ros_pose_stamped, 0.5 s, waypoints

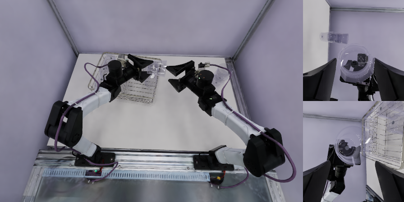R 354 -67 283, 80 59 -15, -3 -20 -98, 89. L 398 34 278, 71 -70 -9, 7 -6 100, 68. Camera -150 14 889, 50 1 -87, 3 -100 1
right_pose: {position: {x: 0.3541, y: -0.0665, z: 0.2831}, orientation: {x: -0.699, y: 0.291, z: -0.337, w: 0.560}}
right_gripper: {position: 0.0891}
left_pose: {position: {x: 0.3984, y: 0.0344, z: 0.2781}, orientation: {x: 0.681, y: 0.288, z: 0.257, w: 0.622}}
left_gripper: {position: 0.0682}

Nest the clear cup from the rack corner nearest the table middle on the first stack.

right_pose: {position: {x: 0.3580, y: -0.0487, z: 0.3032}, orientation: {x: -0.631, y: 0.332, z: -0.322, w: 0.623}}
right_gripper: {position: 0.0898}
left_pose: {position: {x: 0.4013, y: 0.0386, z: 0.3025}, orientation: {x: 0.651, y: 0.292, z: 0.280, w: 0.642}}
left_gripper: {position: 0.0498}
